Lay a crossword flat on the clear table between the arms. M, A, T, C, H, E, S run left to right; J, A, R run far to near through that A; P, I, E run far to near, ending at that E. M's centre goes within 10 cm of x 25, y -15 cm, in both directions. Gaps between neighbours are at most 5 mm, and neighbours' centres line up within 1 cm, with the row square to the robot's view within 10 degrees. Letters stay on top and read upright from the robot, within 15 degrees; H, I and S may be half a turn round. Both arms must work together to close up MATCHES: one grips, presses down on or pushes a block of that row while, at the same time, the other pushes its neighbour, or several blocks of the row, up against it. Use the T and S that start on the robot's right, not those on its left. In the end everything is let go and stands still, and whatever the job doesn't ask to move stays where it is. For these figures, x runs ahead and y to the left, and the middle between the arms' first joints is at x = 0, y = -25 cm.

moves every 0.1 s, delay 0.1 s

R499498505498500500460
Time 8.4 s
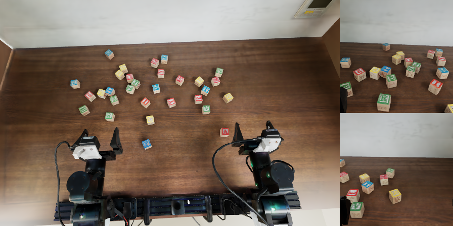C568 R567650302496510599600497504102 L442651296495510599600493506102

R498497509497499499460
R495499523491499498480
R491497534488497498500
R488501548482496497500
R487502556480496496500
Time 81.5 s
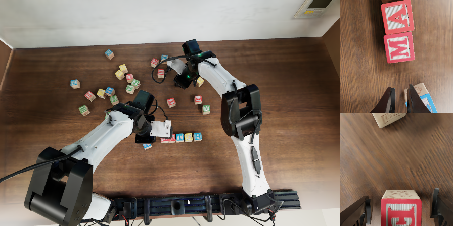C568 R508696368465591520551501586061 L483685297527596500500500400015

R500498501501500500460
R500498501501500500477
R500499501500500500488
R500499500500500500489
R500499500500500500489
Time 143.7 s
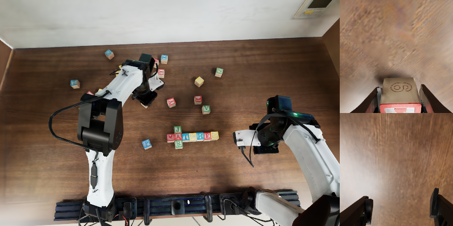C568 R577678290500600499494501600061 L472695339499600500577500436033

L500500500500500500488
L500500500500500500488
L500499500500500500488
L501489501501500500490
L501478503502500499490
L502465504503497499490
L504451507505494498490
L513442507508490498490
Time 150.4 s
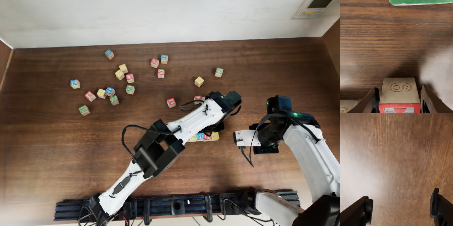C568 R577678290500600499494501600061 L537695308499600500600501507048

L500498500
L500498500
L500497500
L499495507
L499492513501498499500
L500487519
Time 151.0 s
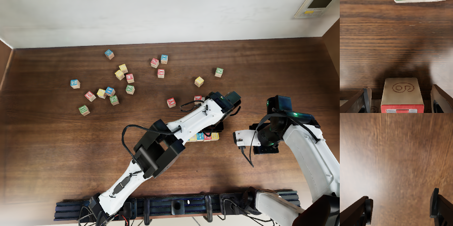C568 R577678290500600499494501600061 L537695308498600499600502506057

L501484524502498498500
L501486519
L501493510
L501492503
L503487503
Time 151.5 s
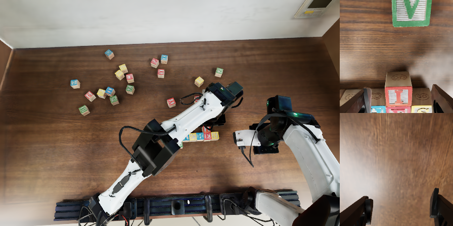C568 R577678290500600499494501600061 L537685312500600501600500507057

L491480503501497499500
L477477502502494498500
L454481493501491499500
L441478493503488497500
L429484488502487498500
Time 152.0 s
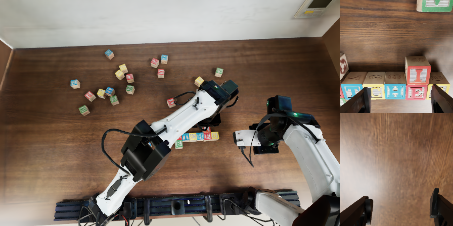C568 R577678290500600499494501600061 L528679309500600501599500510057

L424494484500487499500
L423501481499487501500
L423503480499488501500
L431502482500489500500
L437502484501491500500
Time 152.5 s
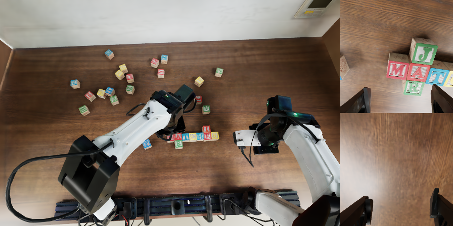C568 R577678290500600499494501600061 L496676300501600501596499528057

L446505488501492500500
L452510491501493500500
L466516495501495500500
L478520496500497500500
L489519496498499501500
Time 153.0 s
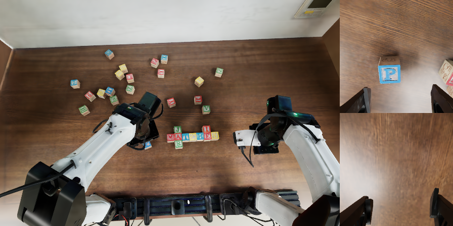C568 R577678290500600499494501600061 L476679295502600504592497538057

L494516496497499502500
L498513498497500502500
L499513498496500502500
L499512497495500502500
L499513497495500502500
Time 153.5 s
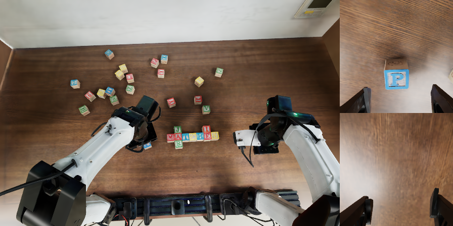C568 R577678290500600499494501600061 L474682294501600503592498538057

L499511498496500502500
L499510498497500502500
L499509499497500502500
L499509499497500502500
L499507499
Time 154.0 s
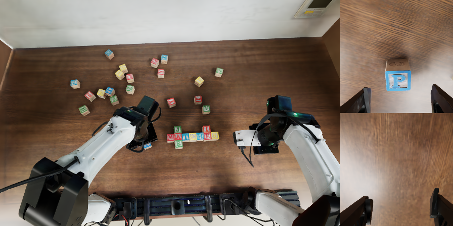C568 R577678290500600499494501600061 L474683294500600501592500538057

L500504500
hold
hold
hold
hold
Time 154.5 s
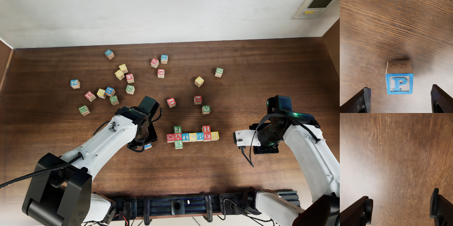C568 R577678290500600499494501600061 L474685293499600500592501538057

hold
L501505500
L502510500501499500500
L501515498
L499518496
L498518496
L498517496
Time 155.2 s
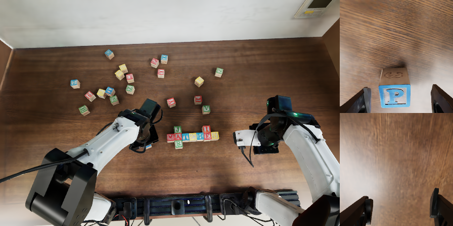C568 R577678290500600499494501600061 L475690294500600501593499538057

L498513496
L498510497498499501500
L498506498
L498503499
hold
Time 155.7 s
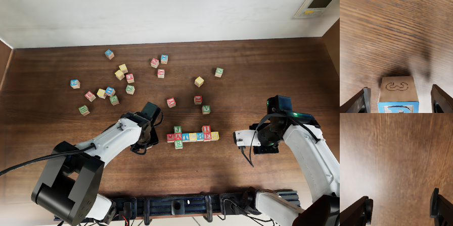C568 R577678290500600499494501600061 L475694293499600499593501538057

hold
hold
L499500500500499500460
L499500500500499500460
L499500500500499500481
L500500500500499500488
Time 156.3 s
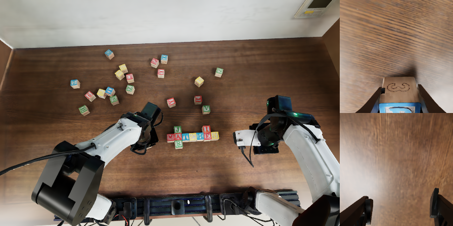C568 R577678290500600499494501600061 L475695293499600499593501538030

L500500500500499500488
L500500500500499500488
L501491501501500500490
L502481503502500499490
L503468505503501499490
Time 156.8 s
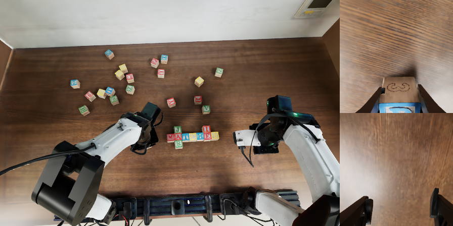C568 R577678290500600499494501600061 L474695292499600499592502538030

L506455510505503497490
L521450521507505496490
L532452525507508496490
L548465528505511497490
L558479528503511498490
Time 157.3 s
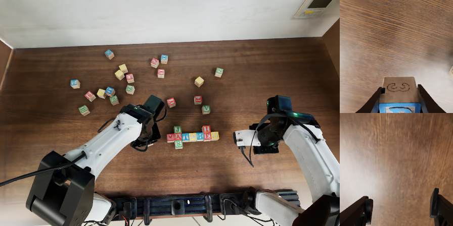C568 R577678290500600499494501600061 L479681294499600499594501534030

L566492529501511499490
L570494528501511499490
L567493528502510499490
L563492527502509498490
L555495525502508498490
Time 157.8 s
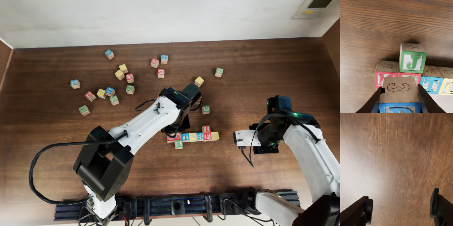C568 R577678290500600499494501600061 L505680304499600499598502517030

L550497524503507497490
L539502518503506497490
L530505513502506498490
L517505507501505499490
L509504503500504500490
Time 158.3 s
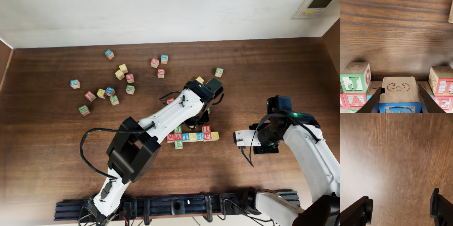C568 R577678290500600499494501600061 L521683312500600501599500510030

L504502500500503500490
L502501499
L502501498
L502501498
L502500498
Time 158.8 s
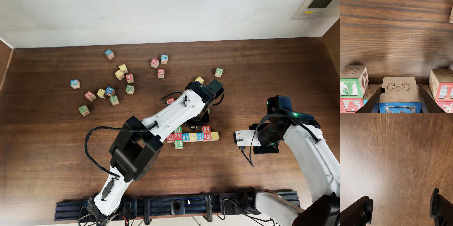C568 R577678290500600499494501600061 L522684311499600500600501510030

L502499499
L502499499
L502499499
hold
hold
hold
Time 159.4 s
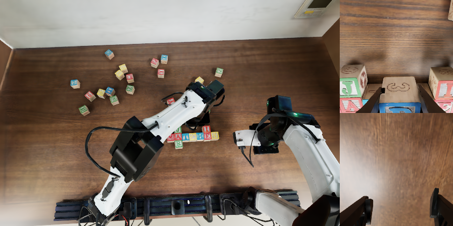C568 R577678290500600499494501600061 L522684311499600500600501508030

hold
L505498503499500501490
L510497505
L525497514
L537497520
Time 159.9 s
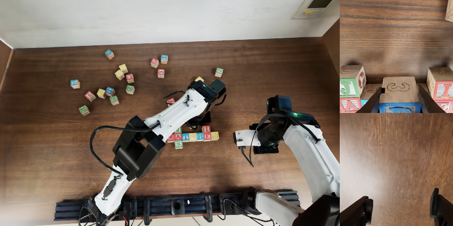C568 R577678290500600499494501600061 L524684312498600499600502507030

L540501522502499498490
L536506521503498497490
L523509514503497496490
L513512509503497496490
L505510502502497497490
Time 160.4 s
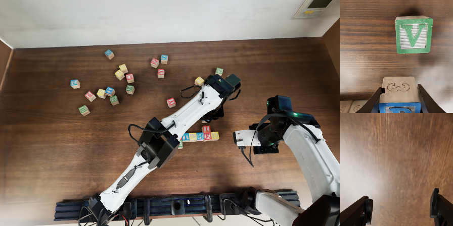C568 R577678290500600499494501600061 L537687319500600501600500505030

L499511494
L498503492
L501493493
L503486495502498497490
L502487496
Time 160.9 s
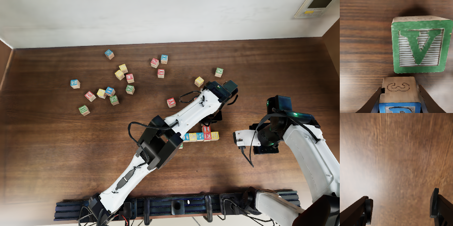C568 R577678290500600499494501600061 L536695317499600500600501506030

L502490497501498499490
L501493498500498499490
L500495498
L500497497499498500490
L500497497
L500497498
L501497498
L501497498
L501497498
L501497498
L501497498
L501497499
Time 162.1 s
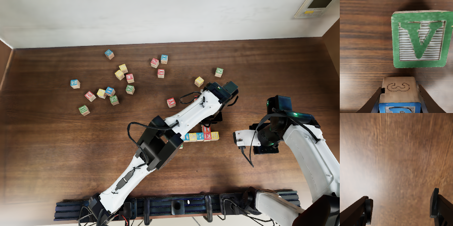C568 R577678290500600499494501600061 L536695317499600500600501507030

L501497499
L501497499
L501497500
L502497501
L501497502
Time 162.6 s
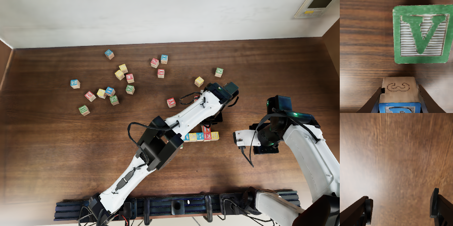C568 R577678290500600499494501600061 L536695316498600499600502507030

L501497503
L501498503
L501498503501500499528
L501497503501500499528
L501498502501500499518
L501498502
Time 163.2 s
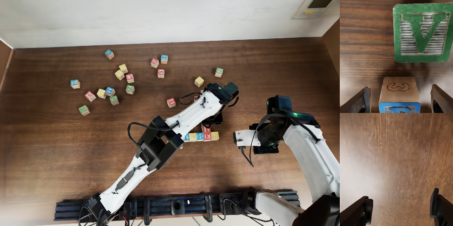C568 R577678290500600499494501600061 L536695316498600499600502507057

L500498502
L500498501
L499496507
L497493512
L497491516501499499500
L493496518
L492502510498499503500
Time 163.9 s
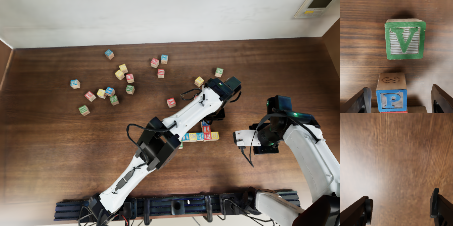C568 R577678290500600499494501600061 L538688319502600503600498508058

L495507502497501503500
L497504497497502503500
L500497496497503503500
L491488497499503501500
L482484499501504499500
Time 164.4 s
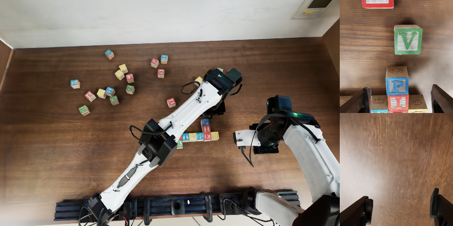C568 R577678290500600499494501600061 L536680321501600503600498508058

L460485489500506501500
L443477487501507500500
L431481482501508500500
L426492478500509502500
L424503473498511503500
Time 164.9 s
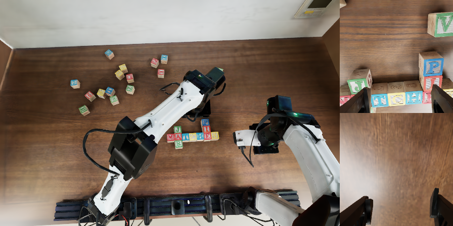C568 R577678290500600499494501600061 L519674316503600504600497502058

L424507471498512504500
L424506471498512503500
L425504472499513503500
L426504472500513502500
L426505471499514502500
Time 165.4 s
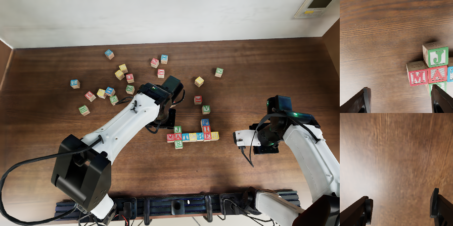C568 R577678290500600499494501600061 L489673305502600503600499493058

L431506472499514503500
L438507475499514502500
L448508477498513502500
L453508477498512502500
L463507480498511502500
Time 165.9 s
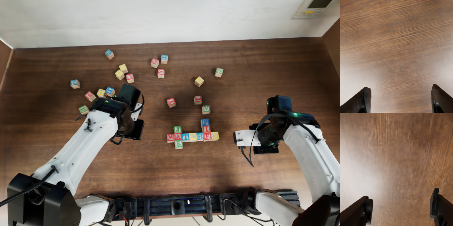C568 R577678290500600499494501600061 L463673297501600504599500483058

L470505482498509502500
L480506486498507501500
L487507487497505501500
L493511488495504501500
L497513489495503501500
